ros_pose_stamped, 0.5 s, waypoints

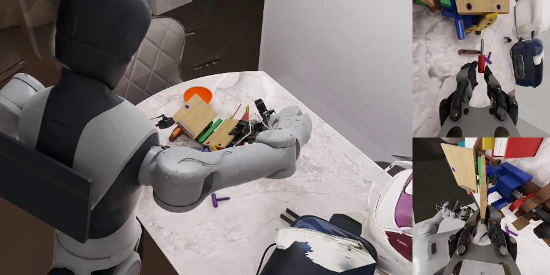R 492 -128 138, -8 85 -52, 4 -52 -85, 7. L 323 -30 109, 40 -73 -55, -30 -67 68, 13. Camera -613 -669 1398, 60 35 -72, 50 -87 0
right_pose: {position: {x: 0.4921, y: -0.1285, z: 0.1376}, orientation: {x: -0.872, y: -0.038, z: 0.024, w: 0.488}}
right_gripper: {position: 0.0074}
left_pose: {position: {x: 0.3230, y: -0.0300, z: 0.1087}, orientation: {x: 0.878, y: -0.055, z: 0.255, w: 0.401}}
left_gripper: {position: 0.0129}

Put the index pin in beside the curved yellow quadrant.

right_pose: {position: {x: 0.4919, y: -0.1284, z: 0.1376}, orientation: {x: -0.872, y: -0.039, z: 0.024, w: 0.488}}
right_gripper: {position: 0.0000}
left_pose: {position: {x: 0.3300, y: -0.0874, z: 0.0940}, orientation: {x: 0.834, y: 0.051, z: 0.245, w: 0.492}}
left_gripper: {position: 0.0000}
